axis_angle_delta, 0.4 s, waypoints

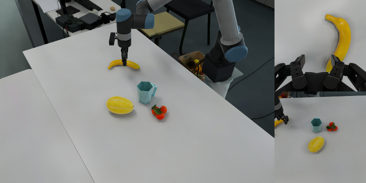R 607 -139 95, 0 0 -100, -46 -89 0, 60. Camera 1035 926 955, -31 -65 -70, -90 43 0

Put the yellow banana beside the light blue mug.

position: -2.6 -8.1 -3.1; rotation: 0.01 0.03 -1.00 12.8; gripper: 6.0
